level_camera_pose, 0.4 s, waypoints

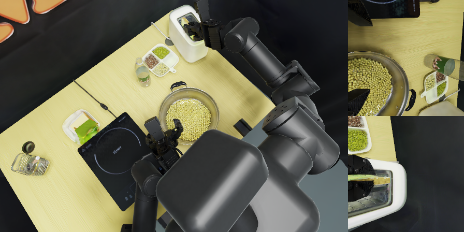R 68 800 678, -40 61 68, 86 0 51, 11. L -49 858 216, -15 75 65, 88 -21 44, 108. Camera 984, 0 96 29, 100 0 0
R517700419460561568586500551011 L488714304485575565588479544108

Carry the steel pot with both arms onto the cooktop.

R517700419460561568586500551024 L488714304485575565588480544108
